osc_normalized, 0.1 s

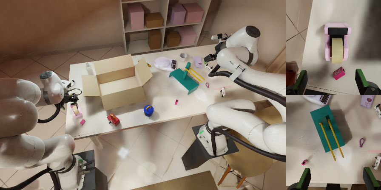R 346 -529 392, 45 1 -89, 3 -100 0, 85. L 381 457 141, 4 1 -100, 28 -96 0, 79. Camera -306 84 1084, 57 -13 -81, -23 -97 0

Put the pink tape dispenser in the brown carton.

[0.000, 0.000, 0.000, 0.000, 0.000, 0.000, -0.99, 0.003, -0.006, -0.042, 0.000, 0.011, 0.005, -0.86]
